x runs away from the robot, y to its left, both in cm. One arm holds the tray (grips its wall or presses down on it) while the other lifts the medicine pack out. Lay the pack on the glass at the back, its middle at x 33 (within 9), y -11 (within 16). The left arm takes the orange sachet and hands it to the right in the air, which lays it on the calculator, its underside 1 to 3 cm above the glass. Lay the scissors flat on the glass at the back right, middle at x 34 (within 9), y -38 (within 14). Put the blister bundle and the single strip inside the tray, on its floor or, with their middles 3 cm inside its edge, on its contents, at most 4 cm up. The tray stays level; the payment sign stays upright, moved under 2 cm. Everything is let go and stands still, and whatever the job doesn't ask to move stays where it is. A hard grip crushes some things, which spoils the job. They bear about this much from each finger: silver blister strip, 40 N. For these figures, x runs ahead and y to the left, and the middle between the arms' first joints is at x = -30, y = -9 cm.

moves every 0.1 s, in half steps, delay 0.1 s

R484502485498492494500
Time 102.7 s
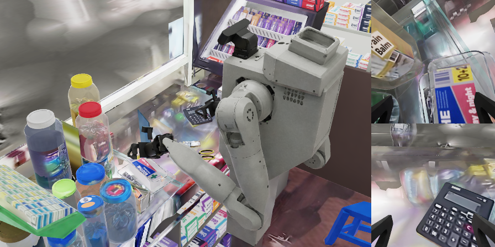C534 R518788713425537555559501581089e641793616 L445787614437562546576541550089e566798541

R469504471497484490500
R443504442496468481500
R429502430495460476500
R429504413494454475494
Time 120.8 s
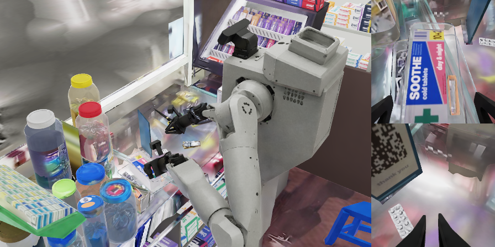C534 R475797664420559503507503600013e620790686 L463790600449558564578500562089e543761469

R501492376507452500495e462472560
R502496367505450496500e445472560
R500496374505450494500
R496496376505452494500
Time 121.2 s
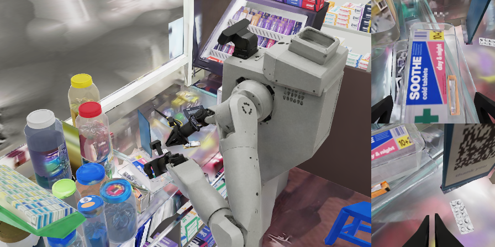C534 R476798640423561481477501597007e615786695 L463790600449558564578500562089e543761469

R482510394504462495493
R471524402502470496493e404486518
R465532442503484498500e421484518
R459530468503492500500e438486513
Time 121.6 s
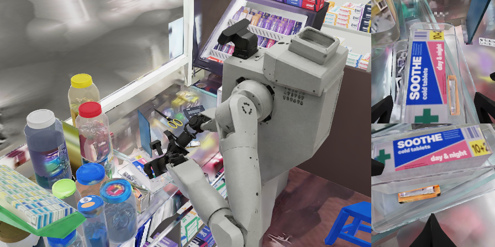C534 R475802619433565464453502588000e601784698 L463790600449558564578500562089e543761469

R468516496
R486502501
R498498497
R502500496
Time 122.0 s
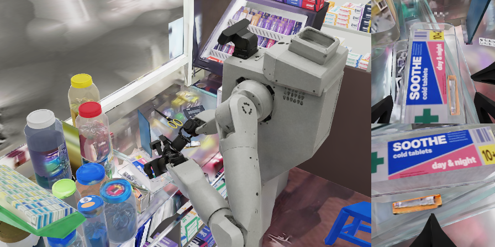C534 R470805618433565464452500588000e594782700 L463790600449558564578500562089e543761469

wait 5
R500508490
R501518484
R500522480
R498522487e484490512
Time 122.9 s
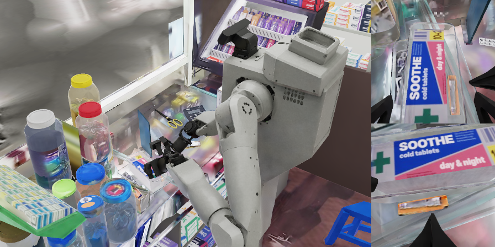C534 R471807615434565463451501587000e594783699 L463790600449558564578500562089e543761469

R495520496e483484520
R494518505
R487516517
R495526511
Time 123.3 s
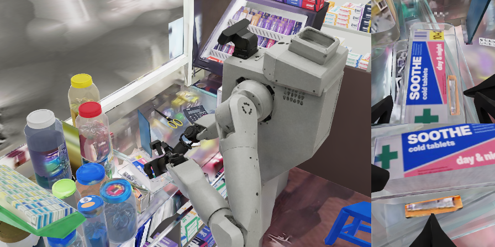C534 R471810612434564462451502587000e592782700 L463790600449558564578500562089e543761469

R498524507e492488516
R500518503e491488514
R500516507
R499516513
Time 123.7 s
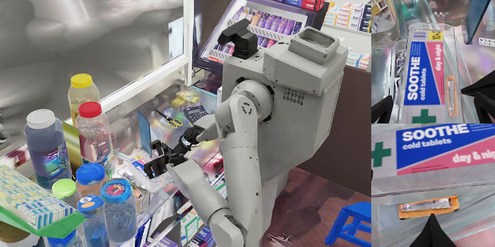C534 R469812612432563462451500587000e591780702 L463790600449558564578500562089e544761469

R501516512
R501516512
R501516512
R501516512
R503514510
R503514510
R503514510
R503514510
R503512510
R503512510
R503512510
R503510510 L499516496
R503512510 L497530490500498500500
R503510510 L497546490
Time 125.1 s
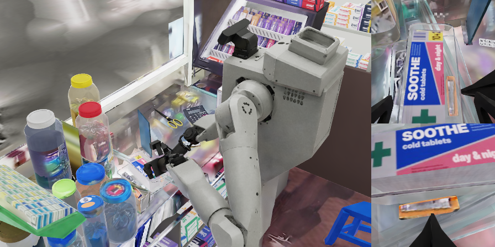C534 R469812612432563462451500587000e590780702 L463791599449558564578500563089e544761469

R503510510 L499552496
R503510510 L500544503
R503510510 L495536504
R503510510 L495518504501500502460
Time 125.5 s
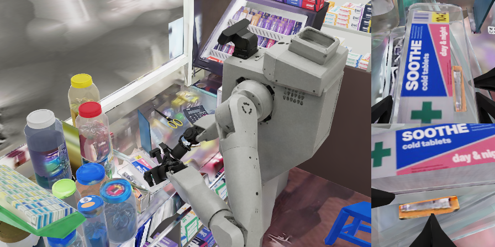C534 R469812612432563462451500587000e590780702 L463801598449559563577500563089e545761469

R503510510 L497506502501500502460
R503508510 L498500501501500502460
R503508510 L498500501501500502460
R503508510 L500498503501500502460
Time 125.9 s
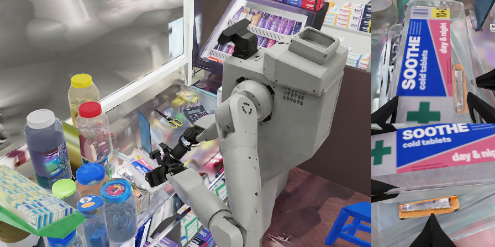C534 R469812612432563462451501587000e591780702 L462802598449558563577500563073e544761469

R503508510 L500498503500500500460
R501508509 L498482501
R503508508 L498468501
R503506508 L501448502
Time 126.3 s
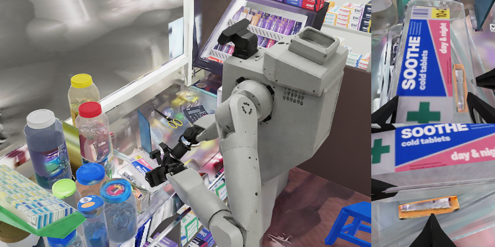C534 R469812612433563462451500587000e591780702 L462801598449559562578500563073e544761469

R503506508 L501434502e508502501
R502506506 L501440502e507502502
R502504506 L505454504
R502504506 L505476504
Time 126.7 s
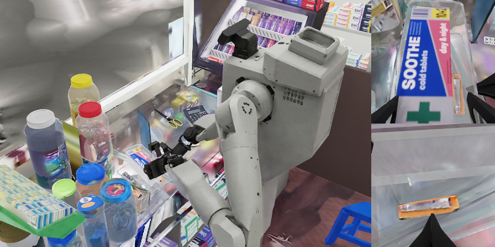C534 R469812613433563462451500587000e591780702 L462790598449559563578500563073e544762470

R501504504 L501488502
R501504504
R502504503
R502502503
R501502504
R502502503
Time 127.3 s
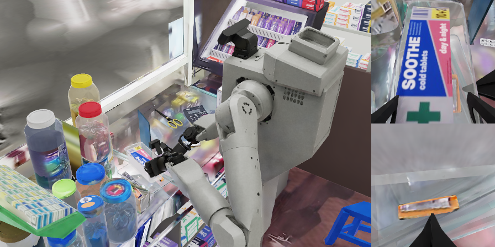C534 R469812613433564463451500587000e591780702 L463789599449559563578500563073e544762470

hold
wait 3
R501480502
R501460502
R512436526498506504500
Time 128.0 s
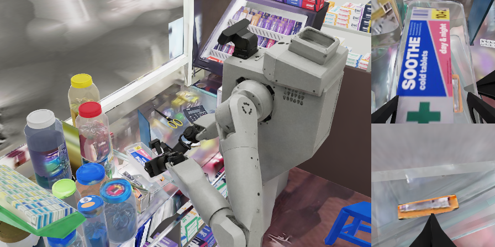C534 R471812615435567465452500588000e592779704 L462789599449559563578500563073e545762469

R520418547496512508500e532476536
R536434583496522508500e565468549 L517498485499504498490
R548462603498526507500 L533494471496510498490
R552472618498528507500 L577494459491520494490
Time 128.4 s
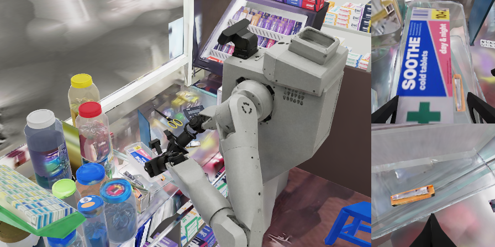C534 R475801627429564472462499593000e600776709 L463787597449558563578500563073e546760468

R559480611496528505500 L610496454489526491490
R558476606496528505500 L625492498494532495490e588460485
R556474608498528507500 L633492536499530496490e556482496
R555474609498526507500 L609496584509526496490
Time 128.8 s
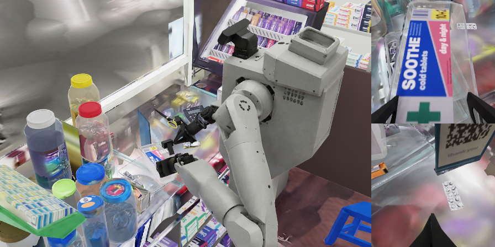C534 R487798654423562489485499599000e622766717 L485786596464562569588500547073e555752463

R554474611498528507500 L562492608512520503490
R554474611498528507500 L535486623514518512490e424592555
R555474609498528507500 L546488637517520513490e423604574
R553476603499526506500e580438508 L554492656517520510490e423620598
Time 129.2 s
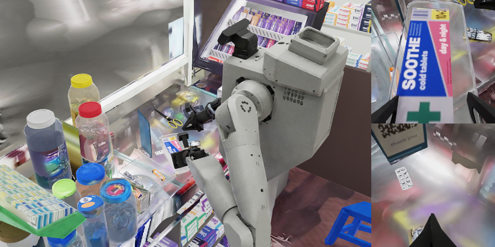C534 R498795678420560505505499600000e639754722 L496785612471557577593497537073e551759469

R549476598499524506500e572440507 L552490673518520511490e426634623
R539482570496518505500 L533490694517514510490e433656666
R531490542498512504500 L518488717517508510490e438670704
R512488516498506504500 L488490734513500508490e446678748
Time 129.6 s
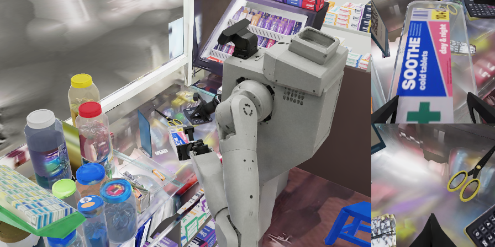C534 R507793696422560517519498598000e649744724 L500786627473552581594497533073e546772480

R496484495498500507500 L461490752508490507490e448678785
R491484487498498507500 L430488764504480505490e454672821
R491484487496498505500 L403486774500472503490e455660852
R491486487 L381484785496466501490e457642878
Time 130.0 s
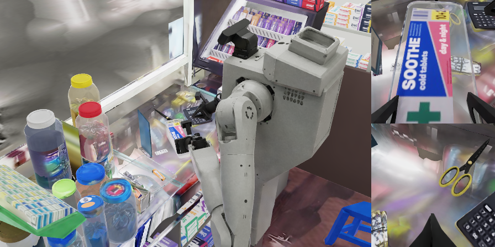C534 R508793697422560517521498598000e651742724 L496788640470552580593498537073e544784495

R491484487499498506500 L364480792494460499490e436618891
R493488490 L350478800492456499490e412590894
R495492494 L342474806489452495490e394560897
R496496498 L343486800488452494490e393536883
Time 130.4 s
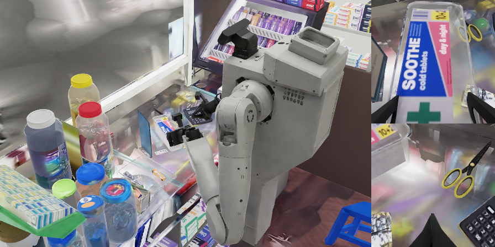C534 R507792696421559516520500598000e651742724 L482791660458553574586498550073e540797523

L342498796486452495490e399514871
L366524761488460497490e406502809
L392546725490468497490e414494749
L420548682492476499490e423488690
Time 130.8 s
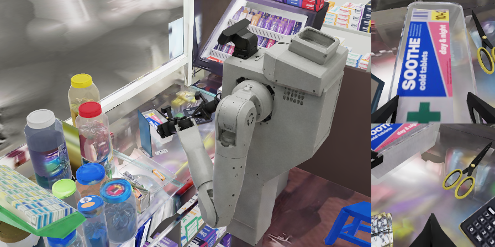C534 R507792695421559516520500598000e651742724 L468796680449556565578499562073e533801548

L444546637494484499490e438486635
L464528593496490501490e455488587
L481508546e475492543
L497498512
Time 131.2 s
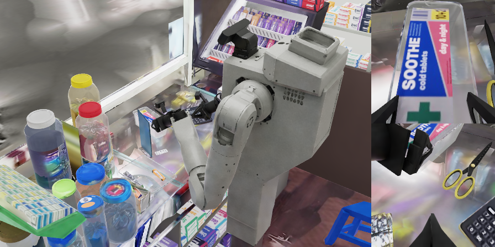C534 R507792695421559516520500598000e651742724 L462801697445558560574500567073e526800564

hold
hold
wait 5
L500498500500500500518
L499498498500500500518
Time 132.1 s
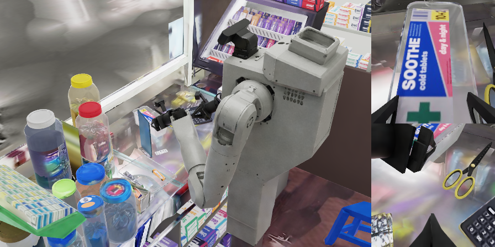C534 R507792695421559516520500598000e651742724 L462801698445558560574500567074e525799566

L500498500500500500516
hold
L505478496e488498501
L507454492e491498504
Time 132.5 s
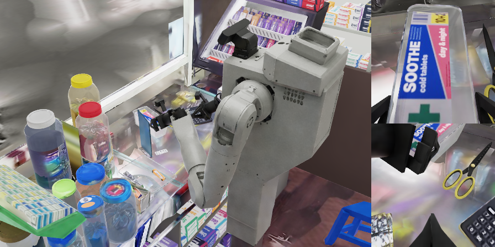C534 R507792695421559516520500598000e651742724 L462800697444558560573500568089e525799566

L526430474
L540420453504502502500
L559456415
L568504386499504498500
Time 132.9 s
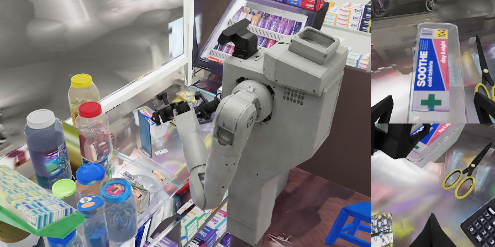C534 R507792695421559516520500598000e651742724 L468783690444554562574499568089e528800559

L556536360491504494490
L538544348486504491490
L520536351485502489486
L511532353482502489492
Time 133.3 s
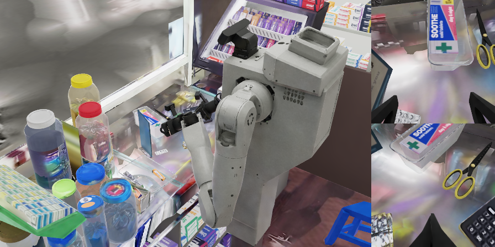C534 R507792695421559516520500598000e651742724 L476789666448560560575499566077e534800539

L502532350481504487486e446452341
L494536333478504484491e447436329
L493542317474504482484e446416314
L494546309472504478490e442394305
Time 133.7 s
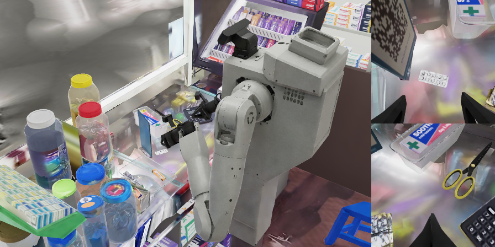C534 R507792695421559516520500598000e651742724 L476793645453569555576499565058e528794517

L490546299469504478485e439374302
L485546290467504475491e433348296
L488540311469504478491e429344314
L493534332473504480500e424340335
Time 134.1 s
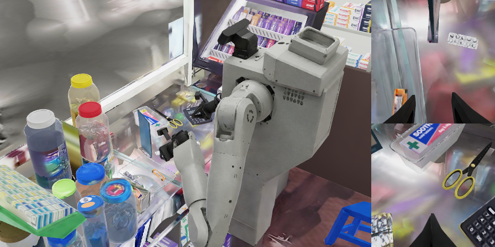C534 R507792695421559516520500598000e651742724 L474799624460578548576499565039e522782496

L498524372478504484500e437370373
L499516407485504489500e451400409
L502510442490504493500e466432443
L506508471495504496500e483466473
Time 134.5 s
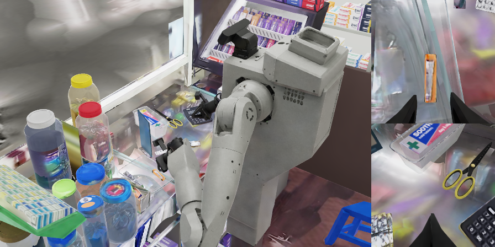C534 R507792695421559516520500598000e651742724 L472802605465585540577502564037e515767480

L508504494
L506502501
hold
hold
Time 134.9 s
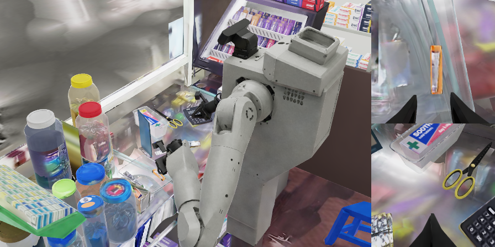C534 R507792695421559516520500598000e651742724 L473802605466585540577501563037e513764477

L497514510
L490528520499500498500
L486542528e458504523
L480542530e447498522
L476534515
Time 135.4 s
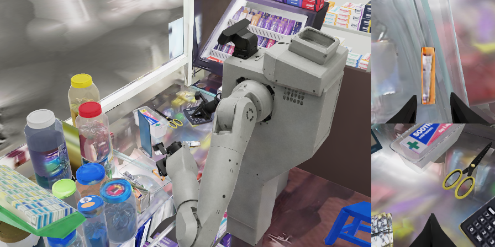C534 R507792695421559516520500598000e651742724 L474809609469586541577498563037e511766480

L474526504
L491522501e473486500
L501522502e470482500
L494508499
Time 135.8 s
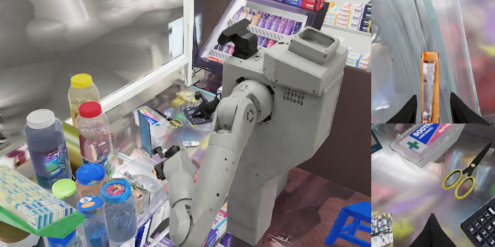C534 R507792695421559516520500598000e651742724 L471815610467585540577499564037e506765481

L489502498
L496502498500498500464
L497500500500498500464
L500502500499500498478
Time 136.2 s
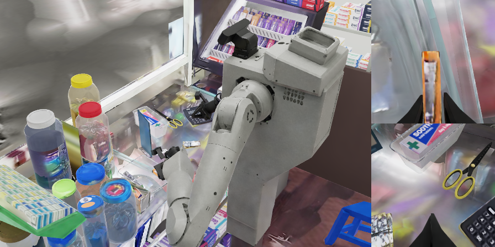C534 R507792695421559516520500598000e651742724 L471815610467585540577500564019e503763481

L500500500499500498484
L497500500500500500484
L499502498500500500484
L499480498
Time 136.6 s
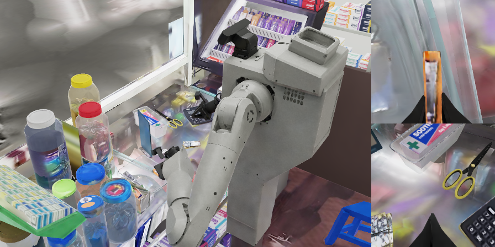C534 R507792695421559516520500598000e651742724 L471816611467585540577499564017e503763481

L499458498
L498442501
L502444503e456468497
L504468502e460472497
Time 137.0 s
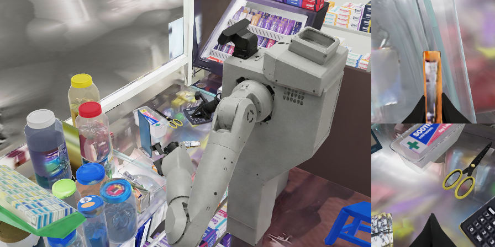C534 R507792695421559516520500598000e651742724 L471809610468586540577499564017e502762481

L493480500
L488490501
hold
hold
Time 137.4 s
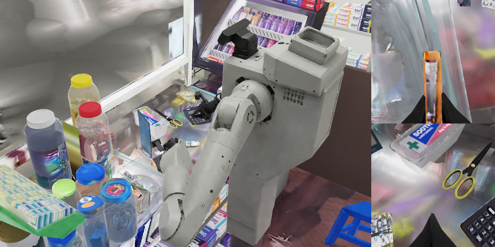C534 R507792695421559516520500598000e651742724 L470805610467586540577499564017e496756479

R496494478501490502514 L514482495501512502490
R494488458502480503507 L525464490504526505490
R487476425505464506509 L535444480506542508490e429362448
R483470406506454508500 L536436471505550511490e414318447
R479464397506448508511 L542428477508560511490e408294456
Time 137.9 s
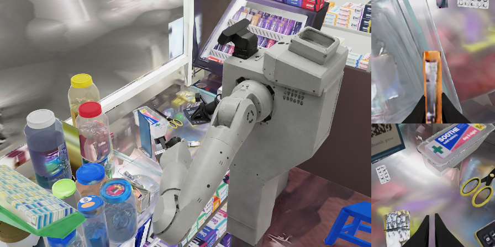C534 R505789684417556502501498600008e649743725 L474799610473583548586499551017e491747475

R477462398507448510509 L551422478509572513490e406266467
R477460401508450511513 L557420486512582513490e410262479
R477462398507450510509e453538497 L559418489512592516490e417262491
R476460396507448510513e442544495 L556422499513600518490e430292499
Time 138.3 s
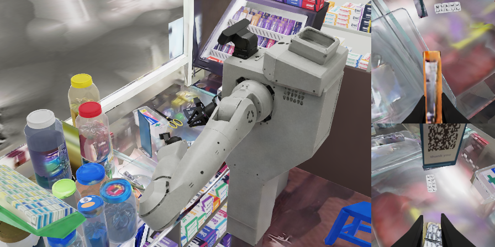C534 R502783663419552473464493593022e643746726 L478792608481580557595501531017e482727471

R475460394505448511509 L552424507513606518490e446332505
R474462397507450510512 L542438517513606521490e468406504
R474462403507452510508 L529454523511600519490e491490504
R476466426505464511508 L516472538511594519490e513586511
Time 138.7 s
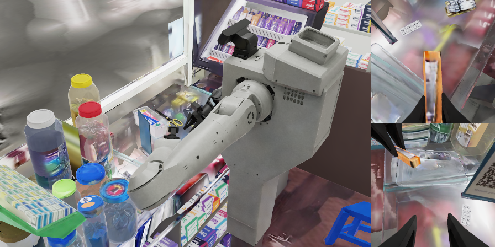C534 R498776638434550444430486570038e629754725 L486782612506574567598507483017e476713471

R479474448504474509505 L506488542512582516490e521632522
R488486477504486505500 L509506533506562508490e520628525
R494498495 L497500540509550509490e512622536
R495500504e501506494 L486494545510542510490e503606545
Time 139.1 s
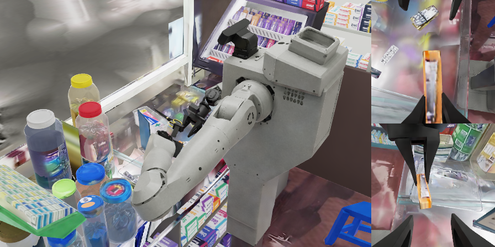C534 R496772630440548436422482560042e620757726 L488782615526572564586513450017e478724473

R498502504e504506495 L486492535509522506490
R500502503 L494490522506506501490
R500504500 L499496506
hold
